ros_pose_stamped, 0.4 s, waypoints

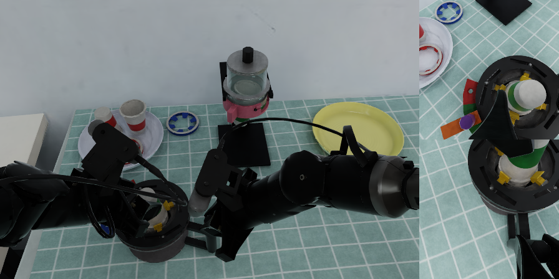R 299 73 88, 17 59 -79, 96 -28 0, 18. L 321 180 128, 51 -42 -75, -64 -77 -1, 56. Camera 17 49 586, 68 4 -73, 1 -100 -4
right_pose: {position: {x: 0.2994, y: 0.0732, z: 0.0881}, orientation: {x: -0.758, y: -0.566, z: -0.260, w: 0.194}}
right_gripper: {position: 0.0179}
left_pose: {position: {x: 0.3212, y: 0.1803, z: 0.1284}, orientation: {x: 0.877, y: -0.321, z: 0.336, w: 0.118}}
left_gripper: {position: 0.0564}

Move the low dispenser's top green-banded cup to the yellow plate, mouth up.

right_pose: {position: {x: 0.2994, y: 0.0731, z: 0.0881}, orientation: {x: -0.758, y: -0.565, z: -0.260, w: 0.194}}
right_gripper: {position: 0.0041}
left_pose: {position: {x: 0.3288, y: 0.1741, z: 0.1136}, orientation: {x: 0.881, y: -0.328, z: 0.317, w: 0.123}}
left_gripper: {position: 0.0471}
